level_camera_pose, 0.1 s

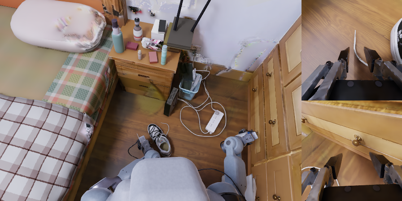R 663 1196 377, 69 61 39, 38 16 -91, 57. L -65 1409 402, -30 74 60, 90 1 44, 30. Camera 1448, 1 88 47, 100 -1 0
R666799344569561539538516409057 L484852351470574560590501544030

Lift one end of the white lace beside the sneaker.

R666799344569561539537516409057 L483852351470574560590500544028
